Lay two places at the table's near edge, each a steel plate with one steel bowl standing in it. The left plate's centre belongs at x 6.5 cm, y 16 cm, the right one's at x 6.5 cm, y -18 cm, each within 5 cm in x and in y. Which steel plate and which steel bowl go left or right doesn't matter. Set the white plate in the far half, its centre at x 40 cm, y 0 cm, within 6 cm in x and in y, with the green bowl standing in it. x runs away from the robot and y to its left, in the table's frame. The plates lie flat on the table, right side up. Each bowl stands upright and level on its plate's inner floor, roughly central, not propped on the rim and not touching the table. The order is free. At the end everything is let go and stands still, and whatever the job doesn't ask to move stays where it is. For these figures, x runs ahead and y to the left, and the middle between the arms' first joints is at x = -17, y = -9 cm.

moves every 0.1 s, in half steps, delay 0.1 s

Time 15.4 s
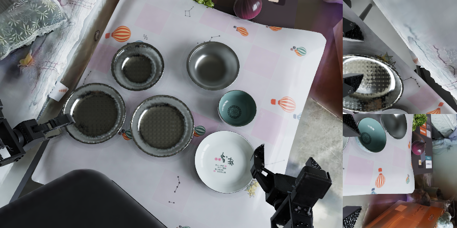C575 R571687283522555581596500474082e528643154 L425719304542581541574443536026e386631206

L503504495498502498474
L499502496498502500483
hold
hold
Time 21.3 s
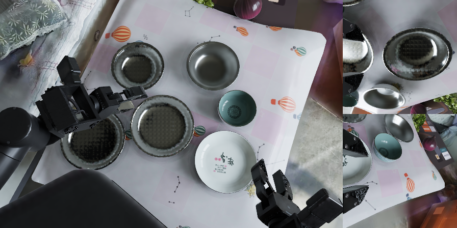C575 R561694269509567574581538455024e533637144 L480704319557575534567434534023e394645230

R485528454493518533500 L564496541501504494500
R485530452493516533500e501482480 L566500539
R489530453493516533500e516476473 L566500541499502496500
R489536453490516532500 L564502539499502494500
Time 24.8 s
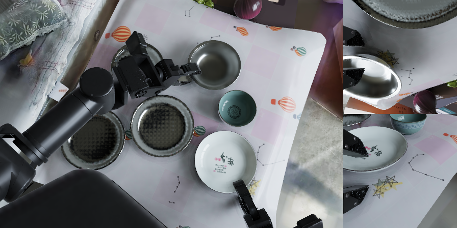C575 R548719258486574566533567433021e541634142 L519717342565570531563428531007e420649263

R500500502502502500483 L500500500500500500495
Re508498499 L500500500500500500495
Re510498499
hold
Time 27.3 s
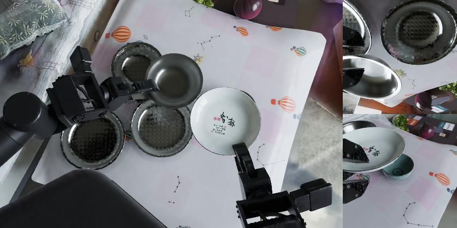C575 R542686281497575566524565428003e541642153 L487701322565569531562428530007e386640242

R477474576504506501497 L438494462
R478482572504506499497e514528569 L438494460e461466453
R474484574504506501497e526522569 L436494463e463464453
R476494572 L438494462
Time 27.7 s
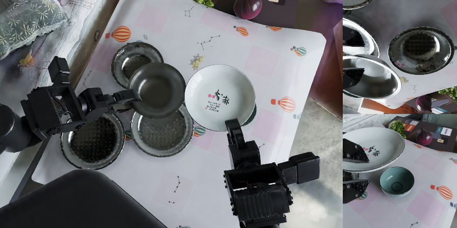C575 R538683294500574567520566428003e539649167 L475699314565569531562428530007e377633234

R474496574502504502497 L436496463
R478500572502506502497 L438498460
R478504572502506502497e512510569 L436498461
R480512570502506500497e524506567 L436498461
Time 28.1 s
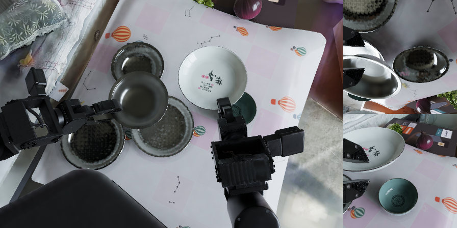C575 R533684308502574567517566427003e538652180 L463698307565569532562428530007e371624226

R481516567502504498497 L436500463
R477522566502504500497 L436502463
R481524563504506501497 L436502463
R484532559502508502497e508496557 L436504461
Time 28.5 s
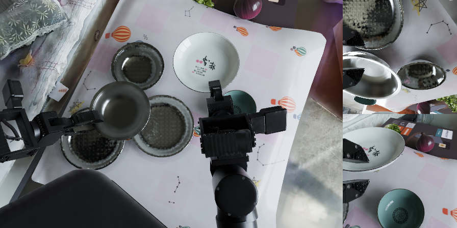C575 R529690321505574567515566426003e538653193 L451697299565569531562428530007e366615218

R486540555500506500497e516494558 L436506463
R487544548502504498497 L436510463
R487544538502506500498 L441512466
R493530523e510494529 L460510475
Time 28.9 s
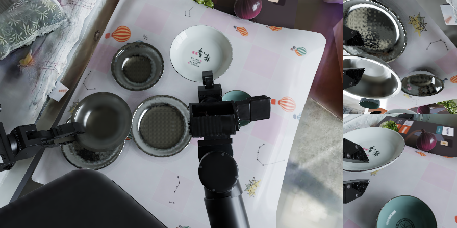C575 R526699330508574567511566426003e538653202 L439698292565569531562428530007e364608212

R498524516e524494525 L469512482
R501520518504502497498 L474512486
R498520514 L472514486
R498516512e515494520 L478510489
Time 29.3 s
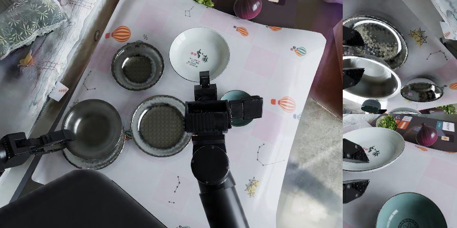C575 R525706332509574567510566426003e539652206 L433700288565569531562428530007e364605210

R500508512502502502497e525492521 L482508490
R501504510 L487508494
R499502510 L491510495
R501506508502502500497 L493512497
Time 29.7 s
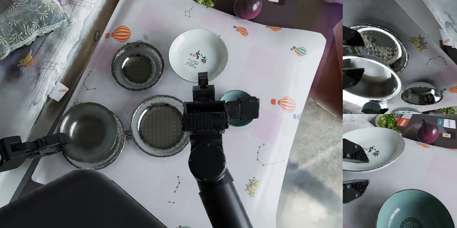C575 R525710333509574567509566426003e542651209 L430702287565570531563428530007e364604209

R499504508e517494518 L495512497
R499502508e523492521 L498510498
R503496510 L500504500
R501492510
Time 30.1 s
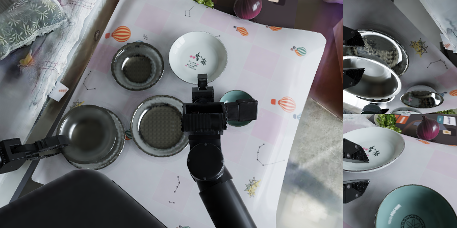C575 R525712333510574567508566425003e544650211 L429704286564570531563429531007e364604209

R501490508
R501490508
R501490508
R501490508
R501492506
R499494504
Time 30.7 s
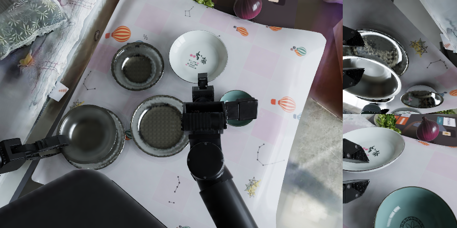C575 R525712334510573567509567426003e544650211 L430704286564570531563428531007e364604209

hold
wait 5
L502512502495500509495
L505522503490500518495
L511520505490500518495
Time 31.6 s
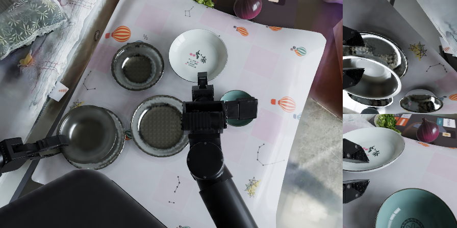C575 R525711334510573567508567426003e544650211 L429706286561574530566432533007e364605210

Re518494512 L512520502490500518495
R506516497499502504497e522494511 L510522501493500511495
R510532497499500504497 L508522501497502505495
R509542493 L500522500
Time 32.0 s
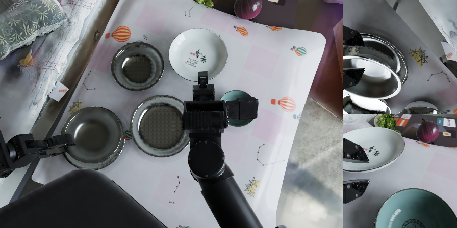C575 R525712335509573568507567427003e546650213 L431710287553581526572441537007e364608212

R507540493 L498518500
R503530495 L500510498500500500514
R501522494e514494510 L500504498500500500509
R501514496498502502515e520492509 L500500498500500500507
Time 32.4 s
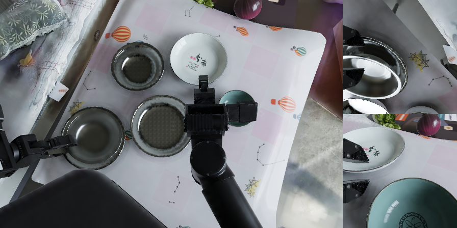C575 R526718334508573567506567426003e546649213 L431713287553581525572442537011e365610214

R506506497500500500515 L498500498
R503506495500500500512 L482492490
R505510489498500498505 L467484482
R503492475 L480472501500500500500
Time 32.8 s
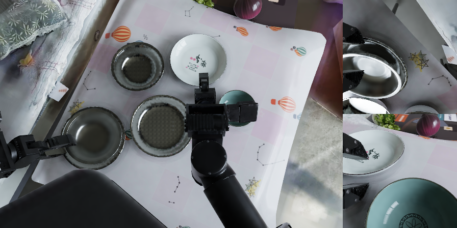C575 R526718335508572568505568427016e548649214 L429712286553581525572441537015e364608213

R505474463496498501500e542496480 L503460522502500498500
R495464450494492503500e556492470 L520462544503502495509
R484460446492486503500 L523472549501502496509
R484476462494490503500 L515484536502500498507
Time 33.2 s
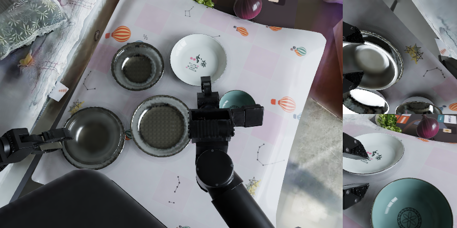C575 R526711329505574567508567426017e555648210 L430705291555580526571440536018e363606215

R483490454494490501508 L516490538504500497500
R479494434492486501508 L523490547
R475496423490484503507 L531488560503500495500
R473496421490486503500 L531490562503500495500
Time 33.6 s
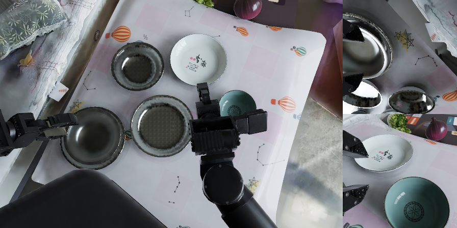C575 R523705320499575566514565426023e562647203 L434703300556578527570437535023e363610221

R470500419490486503500 L529496561503500495500
R470502419490484503500 L531496562503502495500
R472506419490484503500e519492447 L531498560503502495500
R474506419490486503500e517492447 L531498562e515532548
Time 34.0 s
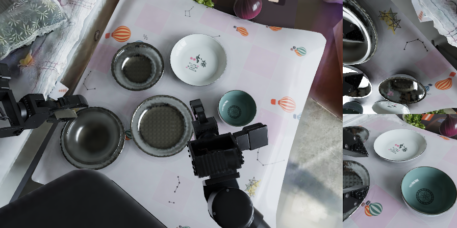C575 R517702307491577563521563425025e568645195 L440702312559575529567434534023e364615231

R476510419490486503500 L531502560501500496500e519534548
R477510421490486501500 L533502562503500493500
R472516419490486501500 L531506558503500495500
R475516425490486503500 L529508550503500495500
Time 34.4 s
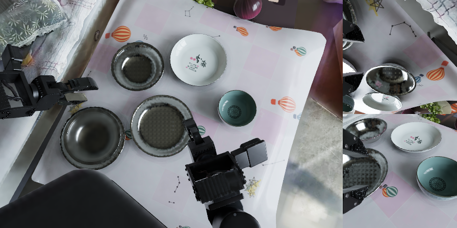C575 R513702293484579559528561426025e572642186 L446703324561573530565432533023e367621241

R484516442492490503500 L521506537
R487518453492494501500e505494475 L514508528
R488522455492494501500e501496478 L512510525502502498500
R490522459492494501500 L511510521
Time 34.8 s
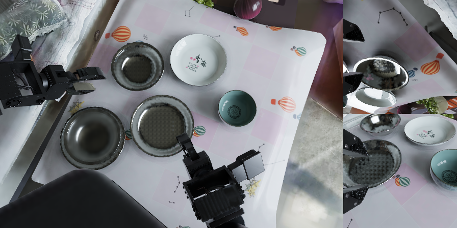C575 R509703284479580556533559426025e574640181 L450704332563571531564430532023e370624247

R495518466494496501500 L508508517
R494516471494496501500 L508506513
R496518472494496501500 L505506507
R497520476494498501500 L505508503
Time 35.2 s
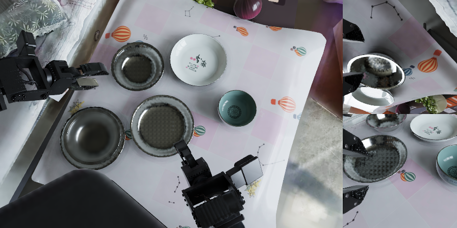C575 R508704280477581554535559427025e575639179 L452705335563571531563429531023e372626251

R497524476492498501500 L503512504500500498500
R496526474492496501500 L503512506
R499526476494498501500 L503512504
R501522482 L504506501
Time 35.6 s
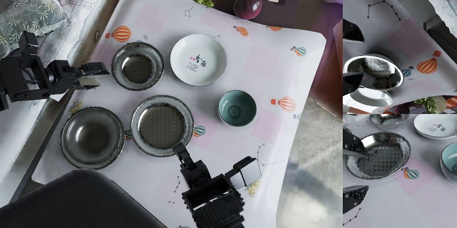C575 R507705279475581553536559427025e575639179 L452707337564570532563429531023e373627252

R501518482 L502504500
R502514486
R502514486
R502514486
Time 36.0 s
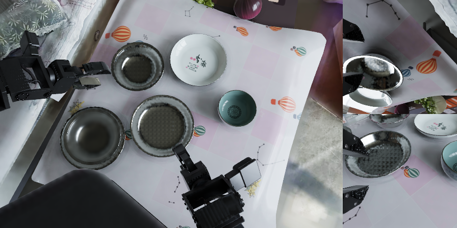C575 R507706278475581553536558427025e575639178 L453708337564570532563429531023e374628252

R502514486
R501510490
R501506494
R501504496
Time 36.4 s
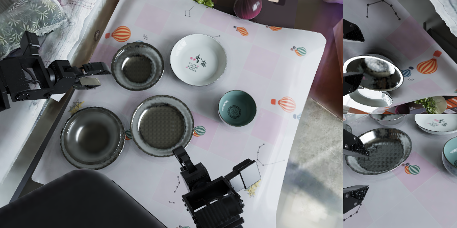C575 R507707277475582552536557426025e576639178 L453708337564570531563429531023e374628252

hold
hold
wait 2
R495516505
R490532512
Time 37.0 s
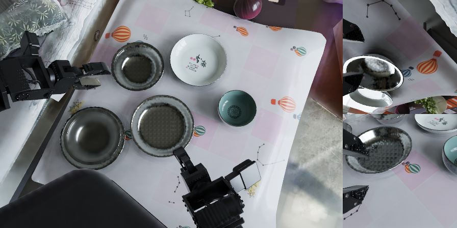C575 R507708277475582551536557426025e575639179 L453708337564570531563429531023e374628252

R484536518
R487534524
R489528522
R491524520
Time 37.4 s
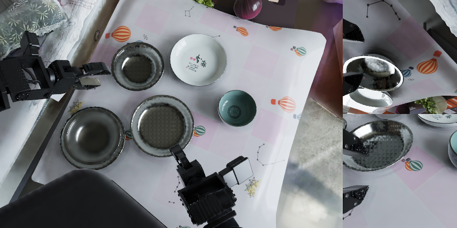C575 R505716280475583551536556426025e572642181 L453708337564570531563429531023e374628252

R492518515
R494512513
R497504508500498500475
R497498505500498500475
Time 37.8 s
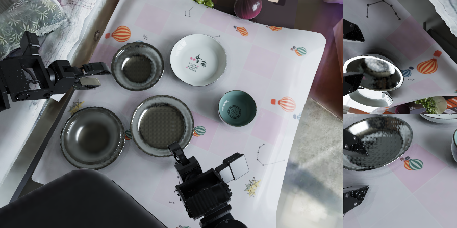C575 R504719282475583551536556425021e570643183 L453708337564570531563429531023e374628252

R499498504502500500483
R498498502502500500494
R498498502500500500494
R498498502500500500494
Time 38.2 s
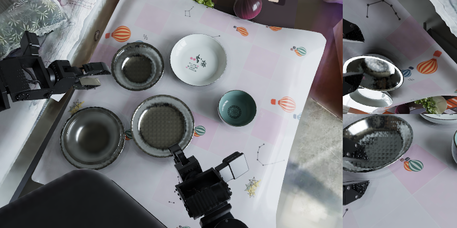C575 R504719282475583551536556426007e570643184 L453708337564570531563429531023e374628252

R498480500
R500462498
R514450484
R528450470
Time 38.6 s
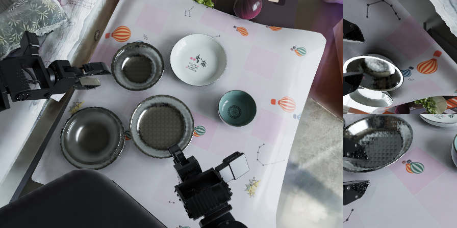C575 R504715281475583550536556426007e571642182 L453708337564570531563429531023e374628252

R536462458
R534468457e531464447
R538476452e531460447
R540480452
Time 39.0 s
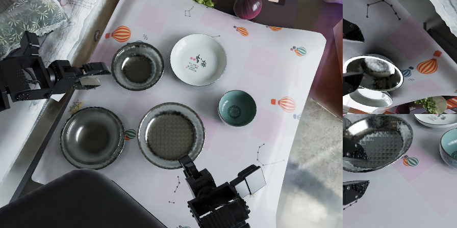C575 R511709272476583550536556426007e578635174 L453708337564570531563429531023e374628252

R539486450
R540486452
R539488450
R539492450
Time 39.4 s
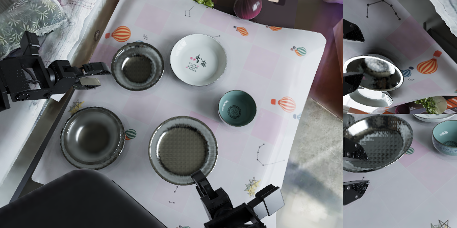C575 R519706261475583550536556426007e586625166 L453708337564570531563429531023e374628252

R539496448
R539498448
R538500452
R533502459
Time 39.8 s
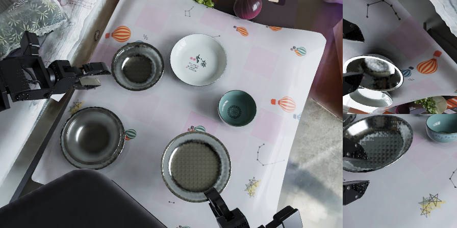C575 R527706251475583551536556426007e593613162 L453708337564570531563429531023e374628252

R524502470
R519504477
R516506482
R516508482
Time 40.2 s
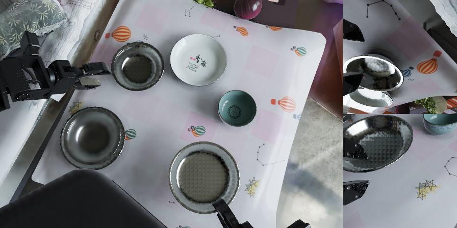C575 R532707244475582551536557426007e596605160 L453708337564570531563429531023e374628252

R514508484
R510506486
R507504491
R505506493
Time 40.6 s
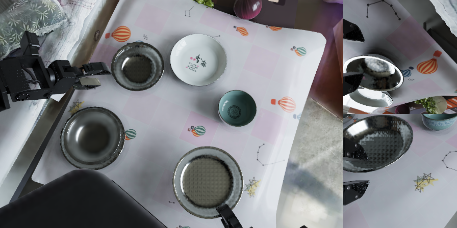C575 R534709242475583551536556426007e597603160 L453708337564570531563429531023e374628252

R505510493
R505512493
R501510494
R498504498
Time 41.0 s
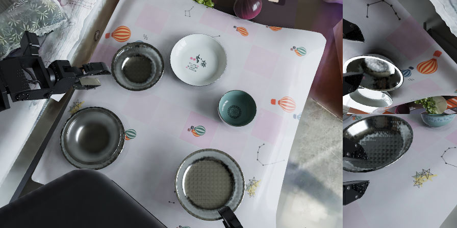C575 R536711240476583551536556426007e597603160 L453708337564570531563429531023e374628252

hold
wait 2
L511512505
L524524511
L530528514
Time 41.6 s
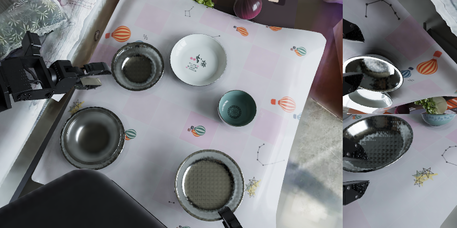C575 R535711240476583551536556426007e597603160 L454710337564570531563429531023e375629253

L531528516
L526524514
L522520513
L516514510
